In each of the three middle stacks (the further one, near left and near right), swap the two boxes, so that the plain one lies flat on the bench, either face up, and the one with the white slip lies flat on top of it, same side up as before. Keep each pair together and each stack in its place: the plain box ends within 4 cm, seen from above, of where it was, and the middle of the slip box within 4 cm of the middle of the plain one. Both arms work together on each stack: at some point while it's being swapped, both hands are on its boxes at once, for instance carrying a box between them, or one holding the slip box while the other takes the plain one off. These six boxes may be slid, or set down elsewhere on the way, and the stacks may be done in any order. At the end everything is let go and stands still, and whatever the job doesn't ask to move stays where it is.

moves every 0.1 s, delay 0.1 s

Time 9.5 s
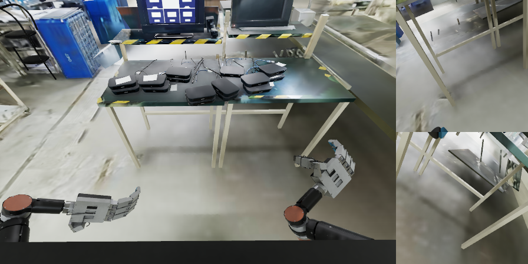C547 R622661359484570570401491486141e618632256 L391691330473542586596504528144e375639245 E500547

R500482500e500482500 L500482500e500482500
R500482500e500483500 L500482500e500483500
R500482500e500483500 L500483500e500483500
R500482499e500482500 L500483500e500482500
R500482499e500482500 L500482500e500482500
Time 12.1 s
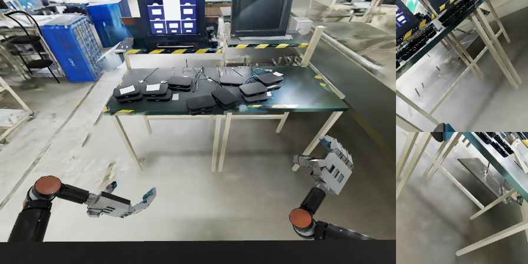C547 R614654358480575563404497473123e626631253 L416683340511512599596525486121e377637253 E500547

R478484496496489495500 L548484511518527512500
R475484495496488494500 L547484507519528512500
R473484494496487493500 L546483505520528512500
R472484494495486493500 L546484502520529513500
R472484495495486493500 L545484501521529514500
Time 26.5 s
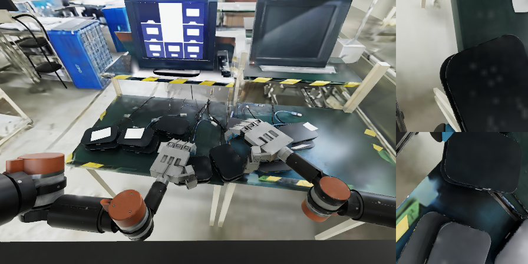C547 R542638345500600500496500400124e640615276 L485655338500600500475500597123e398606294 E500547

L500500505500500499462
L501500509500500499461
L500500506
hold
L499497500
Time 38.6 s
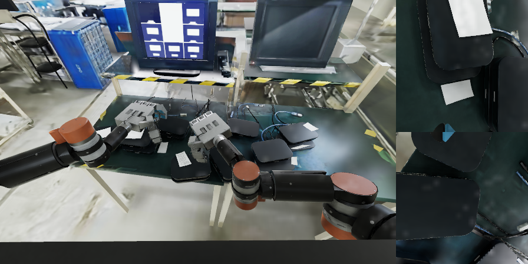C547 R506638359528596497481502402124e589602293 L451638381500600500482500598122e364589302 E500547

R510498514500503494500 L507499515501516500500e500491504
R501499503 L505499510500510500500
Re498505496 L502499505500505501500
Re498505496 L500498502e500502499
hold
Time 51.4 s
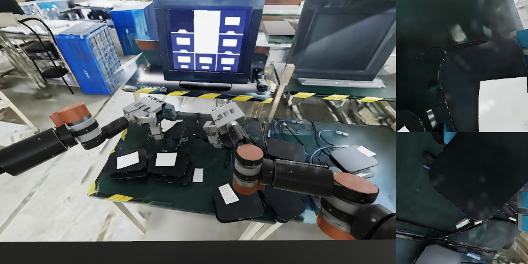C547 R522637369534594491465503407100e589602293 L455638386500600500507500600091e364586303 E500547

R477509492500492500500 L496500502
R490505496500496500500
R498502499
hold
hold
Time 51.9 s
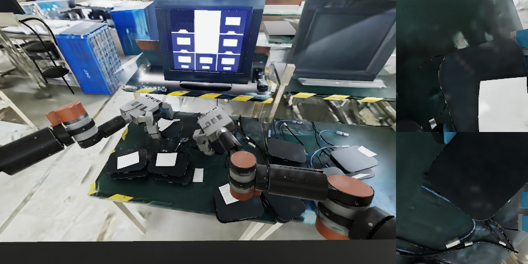C547 R514640366535593494475504403100e586602292 L453638387500600501506500600091e362585303 E500547

hold
R500509499
R500518499
R501527499
R501534499499501500500
R502531499
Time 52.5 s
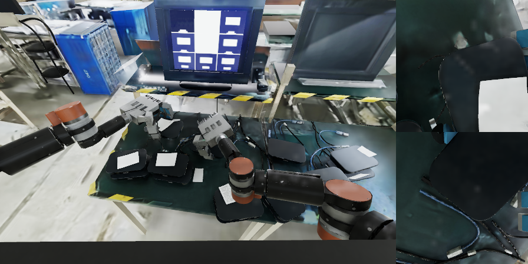C547 R513650366535594494475503403100e586605290 L453638387500600501506500600091e362585303 E500547

R501525499
R500515500
R500507500
R500503500e502497504
Re503496504
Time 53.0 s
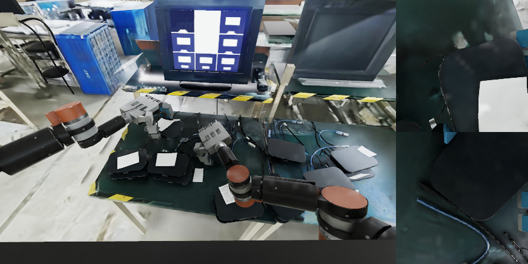C547 R514659366535594493474503403100e585608287 L453638387500600501506500600091e362585303 E500547

hold
hold
hold
R500500497500500500540
R500500495500500500540
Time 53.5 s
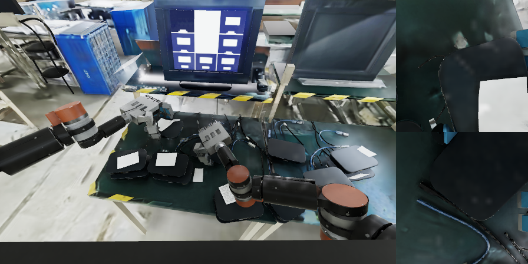C547 R514659366535593493474503403109e585607288 L453638387500600501506500600091e362585303 E500547

R501499495500500500519
R501498495500500500505
R500485497
R500472500
R502462502 L504500498
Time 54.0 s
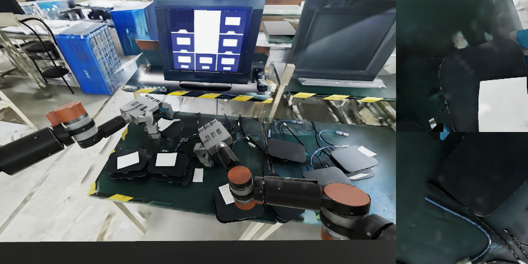C547 R514654364536593493474503403136e587606289 L453638387500600501506500600091e363585303 E500547

R505456503500502501500 L508500497
R518461508500507501500 L523500492
R530468513500510501500 L537500487
R540483517500513500500 L550499482
R547495520501516500500 L558499480e542522498
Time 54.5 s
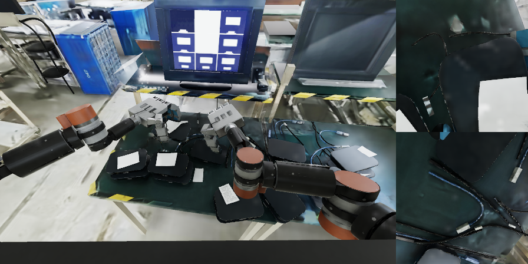C547 R525636368534593489463503407136e591601294 L465638382499600501506499600091e370589304 E500547

R548499520501517500500 L560501479e547523495
R548500520500516500500 L561503477
R545500519500515500500 L557505478
R543500518500514500500 L553506480
R530500512500510500500 L537506486
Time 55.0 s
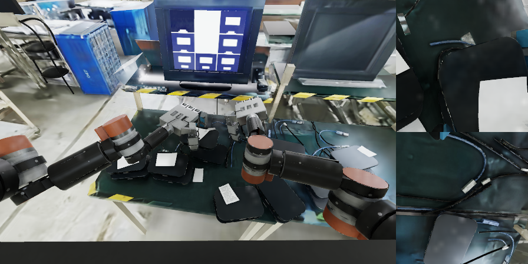C547 R550635378529594480437504423136e596600296 L496639372499600501506499600091e394598301 E500547

R518500507500506500500 L522504491
R508499503 L510502496
R502499501 L503500499
hold
hold
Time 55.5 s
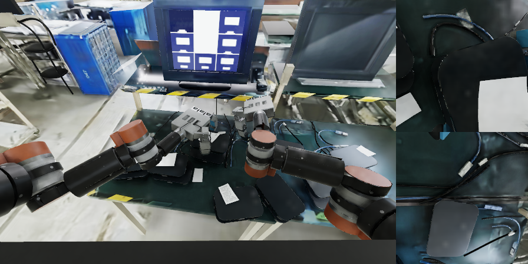C547 R557635381528594478431504428136e597600297 L504641369500600500506500600091e403600297 E500547

hold
L499511500499500500500
L499521500
L499527499
L500531498
L500522498
L500512499
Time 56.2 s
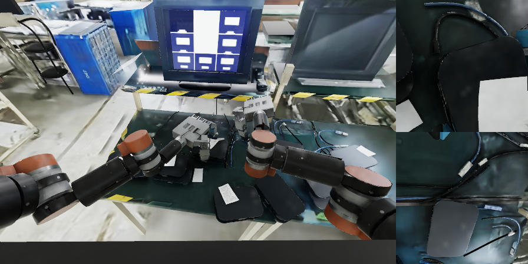C547 R557635381528594478431504428136e597600297 L504653369500600500506500600091e406605292 E500547

L500505500
hold
hold
hold
hold
R500500500500500500496 L499500498500500500540
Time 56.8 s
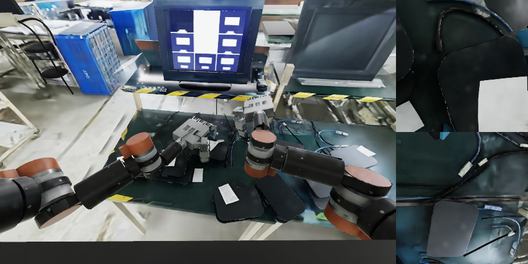C547 R557635381528594478431504428137e597600297 L504655368500600500506500600091e407607291 E500547

L498500495500500500540
L498499495500500500515
L499498496
L499485499
L499473500
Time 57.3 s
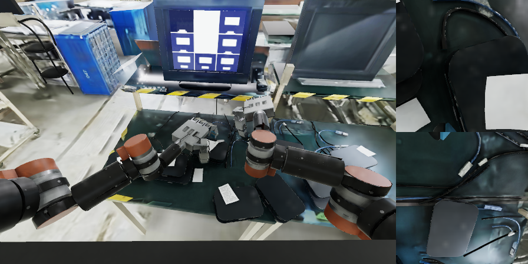C547 R557635381528594478431504428133e597600297 L503653366500600499506501600119e405607292 E500547

R500500498500499500500 L500465498499500500500
R500500497500498500500 L500461494
R502500495501496499500 L499468487497501502500
R503500492501494499500e515513494 L499478480494502503500
R504501488501491499500e521517491 L499480473492502504500
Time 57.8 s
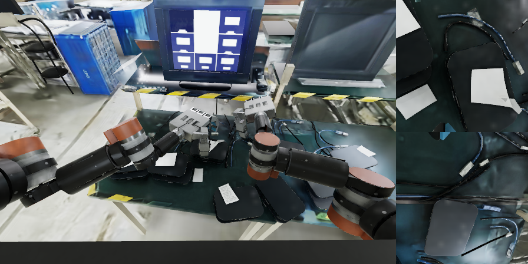C547 R557635379530593480435505425133e601602296 L503637361498600494507506600121e400597300 E500547

R504501485502489499500 L498481467490501505500
R506501482503487498500 L499483464490502505500
R507501479503484498500 L499485462489502505500e506493502
R509501476503482497500 L499490462489502505500e509500498
R510501474503481497500 L500495462488502505500
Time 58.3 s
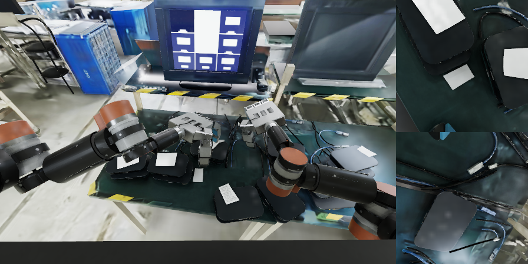C547 R560635370537593494457511410134e619609290 L501629342487596475508527596123e400588304 E500547

R510501471504478497500 L500497462489502505500
R511501468505476496500 L500498462489502505500e513503496
R513502468504476495500e553500467 L499499465490501505500e513506494
R513502469504476495500e549496465 L500499468491501503500
R513501468504476496500 L500499477493501503500
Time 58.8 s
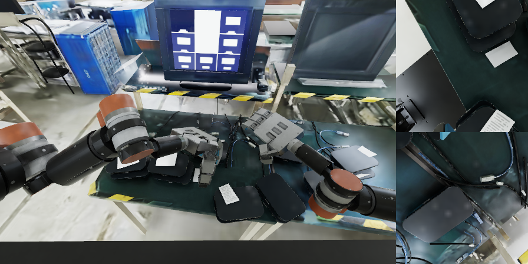C547 R564635353540589520502521402134e646611275 L500628322477587456507547588123e406588303 E500547

R514501468504476496500 L500499484495501502500
R513501469505477496500 L500499492e505506496
R513501468505476495500 L500500497e504507496
R512501469504477496500 L501500498
R512501469504477496500
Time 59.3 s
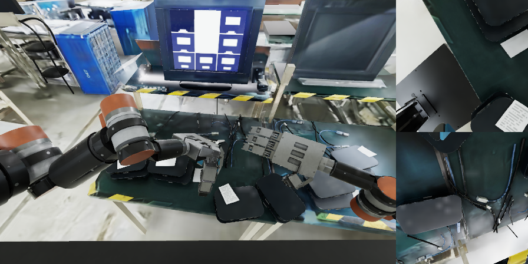C547 R569634335531583546549527417133e664607256 L500628316474583451507552585123e408590301 E500547

R511501469504477496500
R511500470504476496500e507497485
R511500469504475496500e506496492
R511500471505477497500
R510500470505477496500
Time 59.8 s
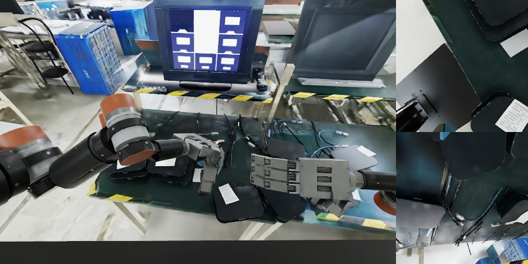C547 R574635317511577563583528452133e669605247 L500628316474583451507552585122e408590301 E500547

R510500470504477496500
R509500473504478496500
R508500475504480496500
R507500479503483497500
R506500481503484498500
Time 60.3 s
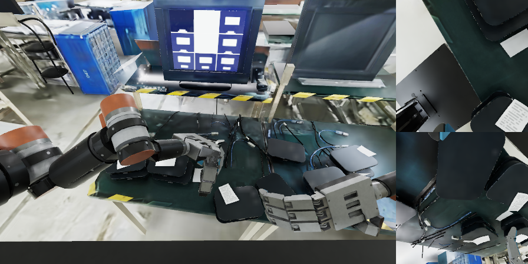C547 R579635301487572569597524493133e671601250 L500628316474583451507552585122e408590301 E500547

R505499483503486498500
R504499486502489498500
R503500490502491499500
R503500492502493499500
R502500495501496499500
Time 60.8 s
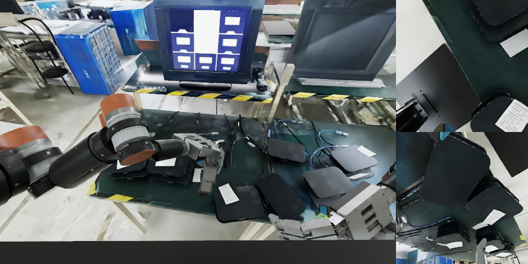C547 R581635293474569567597520516133e671599254 L500628316474583451507552585122e408590301 E500547

R501500497e496506500
Re496506500
hold
hold
hold
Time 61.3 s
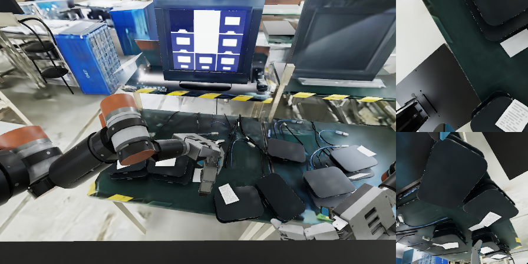C547 R582635292473569567596520519133e671601254 L500628316474583451507552585122e409590301 E500547

B500495500
B501490500
B501485500
B502482500
B502480500
B503480500
B503480500
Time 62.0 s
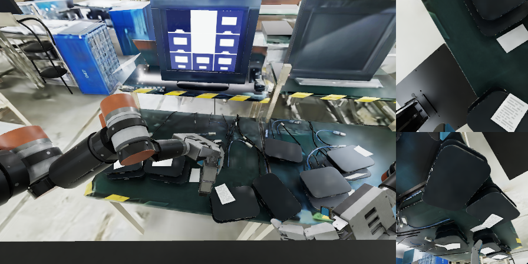C547 R582635292473569567596520519133e670601254 L500628316474583451507552585122e408590301 E500547

B503479500
B503479500
B503479500
B503479500
B503480500
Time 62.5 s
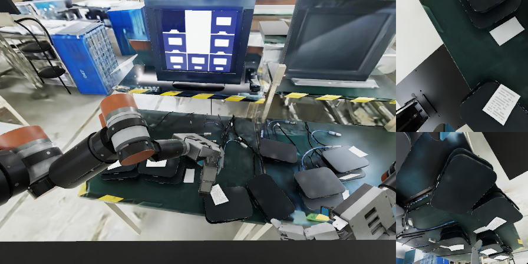C547 R582635292473569567596520519133e670601254 L500628316474583451507552585122e408590301 E500547

B503480500
B502480500
B502479500
B502479500
B503479500
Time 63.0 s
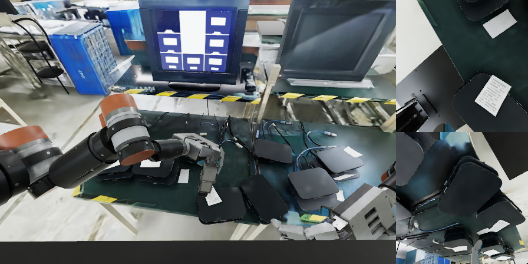C547 R582635292473569567596520519133e670601254 L500628316474583451507552585122e408590301 E500547

B503479500
B503480500
B503480500
B503480500
B503479500
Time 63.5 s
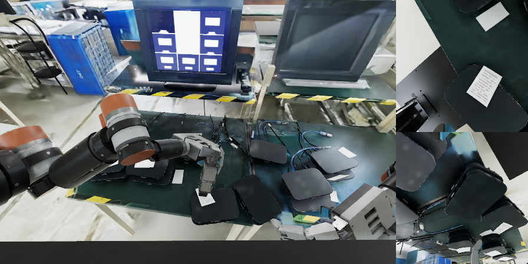C547 R582635292473569567596520519133e670601254 L500628316474583451507552585122e408590301 E500547

B503479500
B503479500
B503479500
B503480500
B503480500
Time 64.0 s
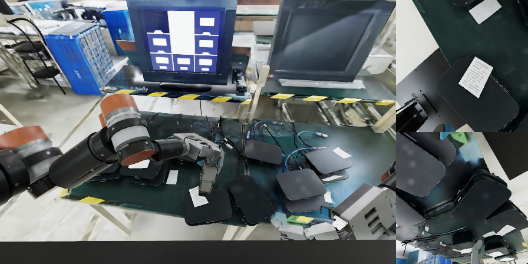C547 R582635292473569567596520519133e670601254 L500628316474583451507552585122e408590301 E500547

B503480500
B503479500
B503479500
B503479500
B503479500
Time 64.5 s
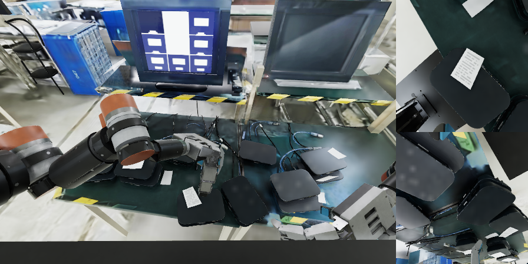C547 R582635292473569567596520519133e670601254 L500628316474583451507552585122e408590301 E500547

B503480500
B503480500
B503480500
B502480500
B502479500
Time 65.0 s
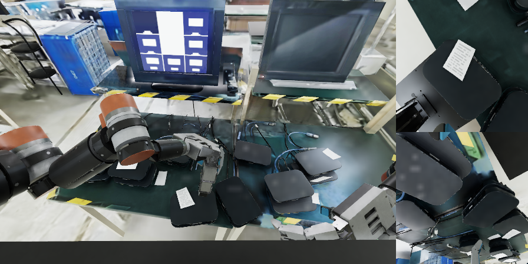C547 R582635292473569567596520519133e670601254 L500628316474583451507552585122e408590301 E500547

B502484500
B502489500
B502494500
hold
hold
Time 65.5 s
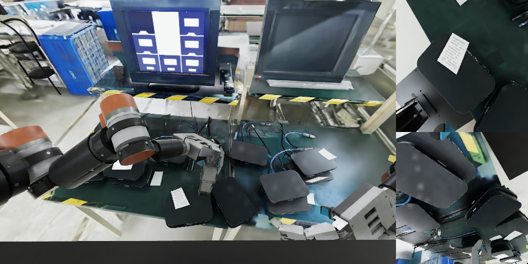C547 R582635292473569567596520519133e670601254 L500628316474583451507552585122e408590301 E500547

hold
L501509501499501501500
L502518502499502501500
L502528501
L501534501500501501500
L500531500
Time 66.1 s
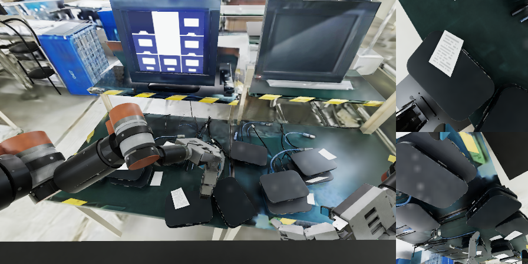C547 R582635292473569567596520519133e670601254 L501637316472583451508553585122e408593300 E500547

L499525499
L499516498
L500508497e497498502
L501503491e498497502
L501500486
